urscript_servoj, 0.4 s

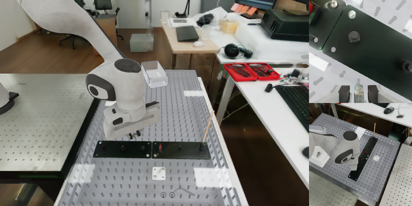R joints 10 51 -10 -98 13 148 85, 653 10 11, -1 -1 -100, -74 -68 1, 22. Camera 829 -373 504, -19 75 -63, 97 25 0
servoj([0.1794, 0.8933, -0.1666, -1.7086, 0.2311, 2.5754, 1.4906])
rq_move(184)

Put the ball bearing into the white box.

rq_move(255)
